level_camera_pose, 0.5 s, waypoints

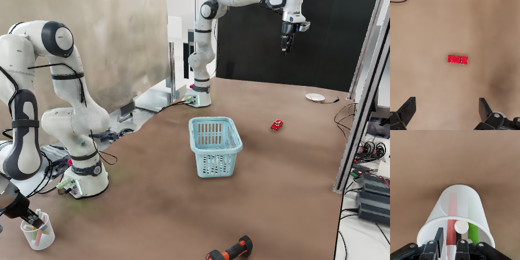R -547 780 667, 25 95 21, -81 9 57, 22. L 510 399 1537, 1 100 -2, -52 -1 -85, 88. Camera 857, 0 50 86, 100 0 0
R363695417525595521419509557022 L627600634501600498448499415088

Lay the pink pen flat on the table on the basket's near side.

R363695416525594521418509557022
